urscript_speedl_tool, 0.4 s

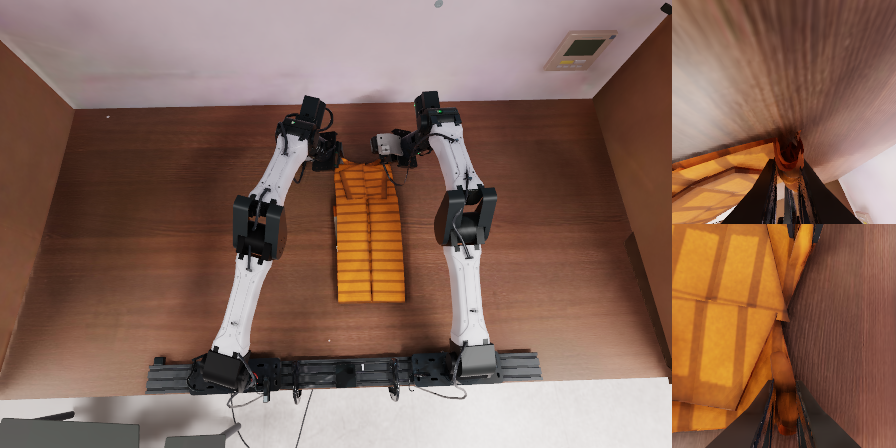R 141 877 530, -57 82 9, -14 -20 97, 14. L 19 876 528, 54 82 19, 8 -27 96, 14. Camera 901, 1 93 36, 100 -1 0

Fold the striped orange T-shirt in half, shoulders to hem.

speedl(in_tool([0.003, 0.000, 0.001, 0.01, 0.01, -0.01]), a=5) # right
rq_move(255) # right
speedl(in_tool([-0.001, -0.001, -0.001, 0.02, 0.00, 0.00]), a=5) # left
rq_move(255) # left
